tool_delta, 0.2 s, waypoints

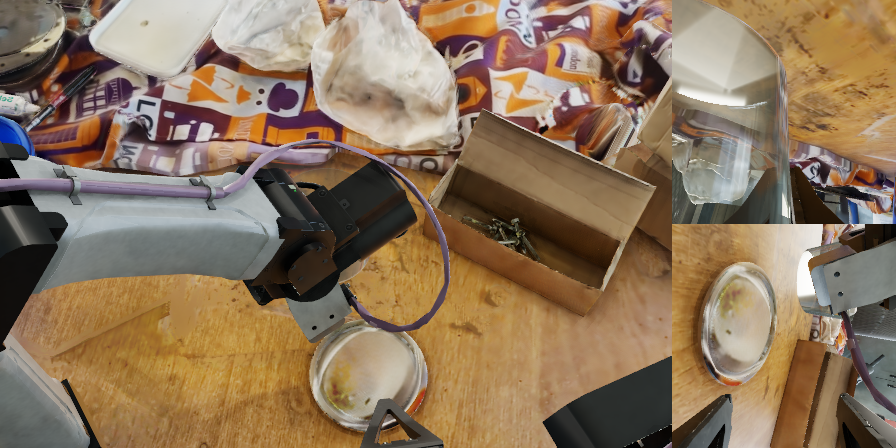R 47 671 198, -13 42 90, -6 -91 41, 54. L -61 681 408, -20 77 60, -84 19 -51, 6. Camera 760, 0 85 53, 100 0 0

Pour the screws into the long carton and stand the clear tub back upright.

R500500500500500500501 L496504506498497502494
